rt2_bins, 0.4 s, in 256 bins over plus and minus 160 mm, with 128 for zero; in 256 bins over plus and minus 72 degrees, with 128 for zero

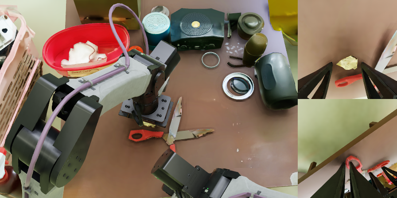R 152 -47 16, 31 19 -93, 40 86 31, 9. L 312 32 13, 0 0 -100, -29 -96 0, 62. Camera -15 -7 833, 42 4 -91, 2 -100 -4

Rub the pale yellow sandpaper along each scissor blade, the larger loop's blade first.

0 128 128 128 128 128 128 255 129 127 134 128 126 128 92
